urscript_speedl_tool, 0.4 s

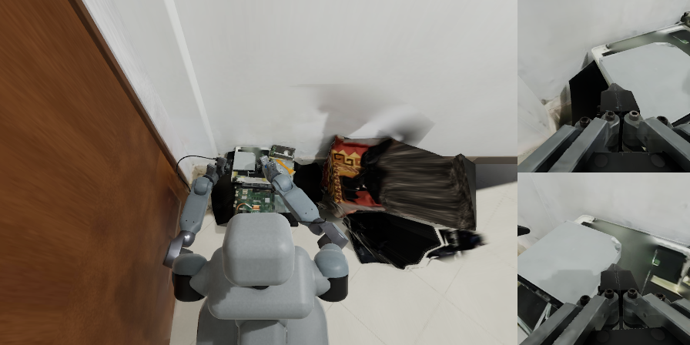R -42 1372 804, -43 51 75, 87 1 49, 0. L -190 1372 808, 40 48 78, 89 0 -45, 0. Camera 1631, -2 88 47, 100 2 0

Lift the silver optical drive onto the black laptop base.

speedl(in_tool([-0.056, -0.003, 0.034, 0.00, 0.00, 0.00]), a=5) # right
rq_move(255) # right
speedl(in_tool([-0.056, -0.001, 0.038, -0.04, -0.01, 0.01]), a=5) # left
rq_move(255) # left
